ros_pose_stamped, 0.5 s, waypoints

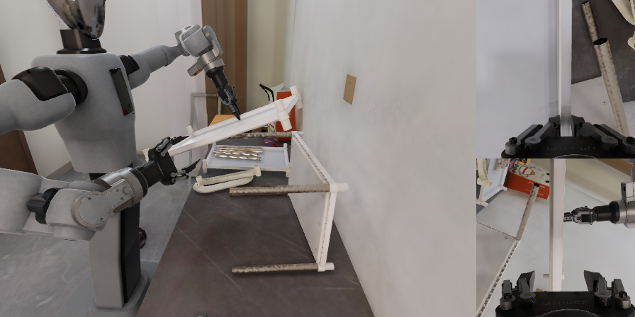R 359 -230 388, 47 88 6, -39 14 91, 63. L 461 100 383, 47 -16 -87, 25 97 -4, 14. Camera 514 -856 646, -5 91 -41, 100 6 0
right_pose: {position: {x: 0.3586, y: -0.2303, z: 0.3884}, orientation: {x: 0.022, y: 0.683, z: 0.655, w: 0.322}}
right_gripper: {position: 0.0630}
left_pose: {position: {x: 0.4609, y: 0.1000, z: 0.3830}, orientation: {x: 0.119, y: 0.959, z: -0.054, w: 0.253}}
left_gripper: {position: 0.0137}

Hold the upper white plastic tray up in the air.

right_pose: {position: {x: 0.3593, y: -0.2316, z: 0.3873}, orientation: {x: 0.024, y: 0.684, z: 0.654, w: 0.320}}
right_gripper: {position: 0.0622}
left_pose: {position: {x: 0.4634, y: 0.0997, z: 0.3870}, orientation: {x: 0.117, y: 0.958, z: -0.056, w: 0.256}}
left_gripper: {position: 0.0000}
